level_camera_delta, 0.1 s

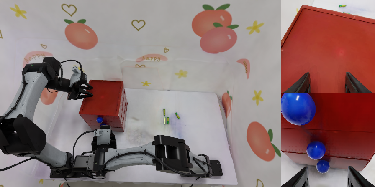R -182 735 232, -12 49 86, 99 9 9, 46. L -251 618 396, 78 62 11, 19 -6 -98, 41. Camera 866, -2 85 52, 100 2 0

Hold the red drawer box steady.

R488494500506505508499 L509490504508507495499
